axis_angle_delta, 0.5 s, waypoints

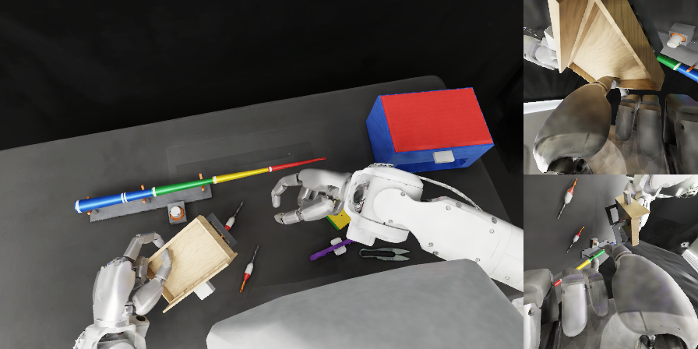R 407 -24 166, -20 79 -58, -86 14 49, 24, tips -40 -79 197, -38 -110 196, -19 -77 100, 0 -79 94, 19 -84 81. L 386 197 152, 55 -76 -34, 83 48 28, 4, tips -37 91 190, -36 101 190, -17 76 101, 2 78 95, 22 81 85. Camera 191 52 875, 38 -8 -92, -20 -98 0

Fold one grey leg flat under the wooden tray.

right position: -1.2 7.2 3.7; rotation: 0.40 0.59 -0.70 24.2; gripper: 0.0; thumb: 0.6 -1.3 -0.8; index: 0.5 1.5 -0.8
left position: -0.7 -2.7 0.8; rotation: -0.72 -0.65 0.25 5.1; gripper: 0.0; thumb: 0.0 0.0 0.0; index: 0.0 0.0 0.0
